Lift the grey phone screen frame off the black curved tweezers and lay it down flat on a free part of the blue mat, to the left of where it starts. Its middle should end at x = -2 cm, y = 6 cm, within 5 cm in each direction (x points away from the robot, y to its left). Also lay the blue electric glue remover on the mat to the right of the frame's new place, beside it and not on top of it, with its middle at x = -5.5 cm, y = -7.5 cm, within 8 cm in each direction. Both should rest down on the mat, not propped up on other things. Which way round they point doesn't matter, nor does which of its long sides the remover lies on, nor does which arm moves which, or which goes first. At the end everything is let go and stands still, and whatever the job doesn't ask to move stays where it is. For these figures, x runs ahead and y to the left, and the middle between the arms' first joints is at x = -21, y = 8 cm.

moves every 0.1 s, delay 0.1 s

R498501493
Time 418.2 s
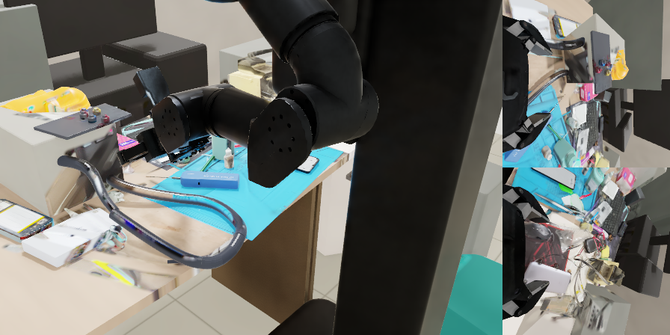C530 R557625600448583521534498594107e613578510 L447629478450561561577500564107e526564385

R497501487500501499500
R492503469498502498500
R489504455498502498500e511487473
R485505441497503498500e514481466
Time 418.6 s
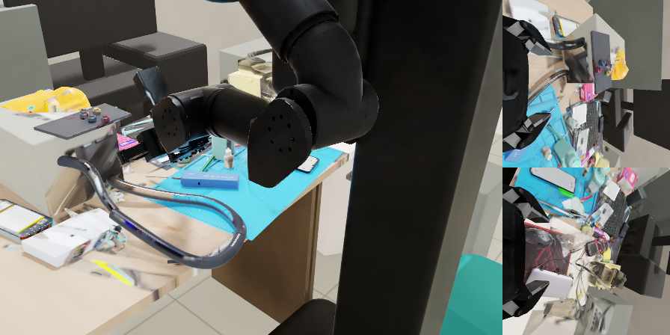C530 R554625592450584522537497593107e613577504 L447629478450561561577500564107e526564385

R486506433496503496500
R483507429496502497500
R482508429496503497500
R483510428495504497500e509474470
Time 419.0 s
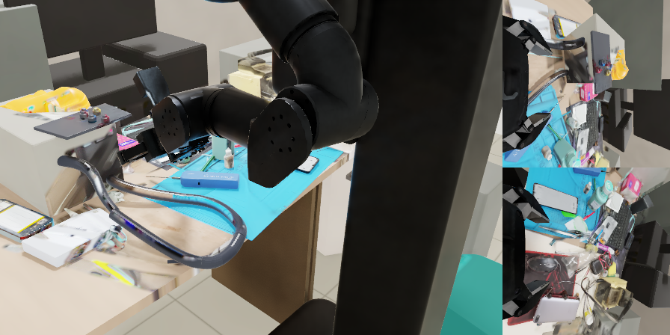C530 R549627568456587523541497591107e616569490 L447629478450561561577500564107e526564385

R481511428495503497500e510474477
R485514432495502496500
R484515434494503497500
R487514445495502497500e500487485
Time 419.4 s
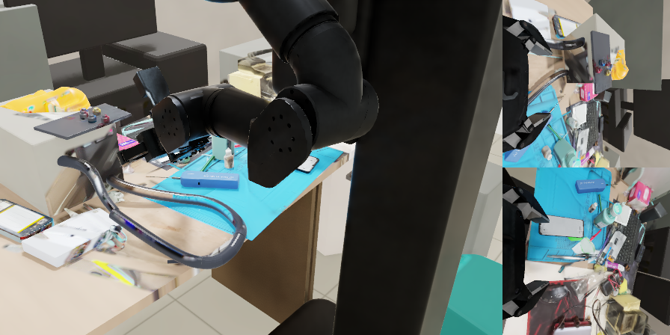C530 R542632542462590523547497588107e617561479 L447629478450561561577500564107e526564385

R489513454496502498500e502491494
R494509471498501498500
R496506480
R498503491
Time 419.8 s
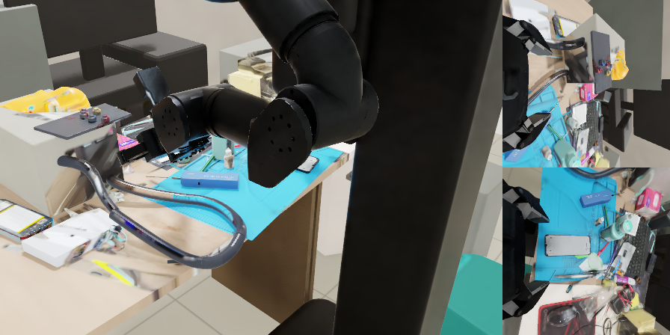C530 R538636527466592520549499587107e617557474 L447629478450561561577500564107e526564385

R500501496e503502505
Re503503506
hold
hold
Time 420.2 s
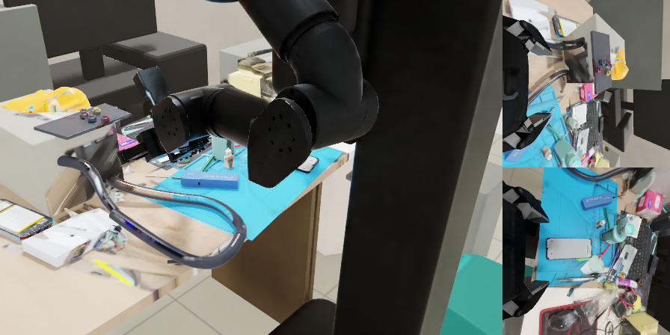C530 R538637525466592519549500587107e617557475 L447629478450561561577500564107e526564385

hold
hold
hold
R496505501499500499500
R491510502499500498500
